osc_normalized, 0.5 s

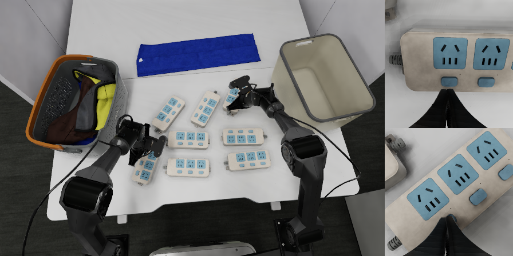R 525 -204 44, 39 17 -90, 37 -93 -1, 0. L 343 202 62, 3 6 -100, -92 38 0, 0. Camera 39 21 1004, 37 -2 -93, -9 -100 -2

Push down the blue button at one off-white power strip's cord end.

[0.005, 0.001, 0.011, -0.001, 0.004, -0.002, 1.00, 0.000, 0.000, 0.000, 0.000, 0.000, 0.000, 1.00]
